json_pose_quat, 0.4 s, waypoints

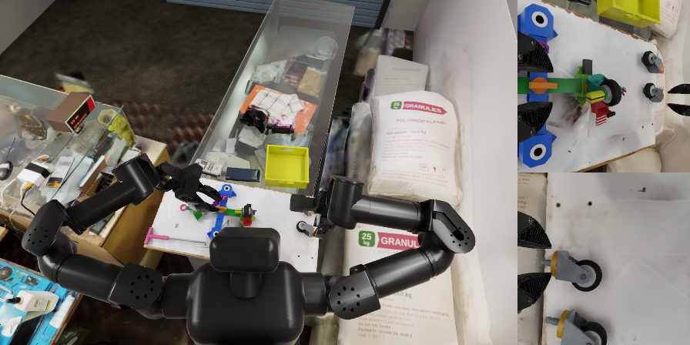R 267 -253 64, 3 4 -100, 99 -17 2, 27. L 356 111 94, -11 -70 -71, -99 16 0, 34. Camera -159 -7 1091, 55 -3 -84, -2 -100 3
{"right": {"position": [0.267, -0.253, 0.064], "rotation": [0.004, -0.763, -0.646, -0.022], "gripper": 0.027}, "left": {"position": [0.356, 0.111, 0.094], "rotation": [0.289, 0.599, -0.704, 0.248], "gripper": 0.034}}

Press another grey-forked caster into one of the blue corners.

{"right": {"position": [0.268, -0.265, 0.055], "rotation": [0.009, -0.790, -0.613, -0.024]}, "left": {"gripper": 0.036}}
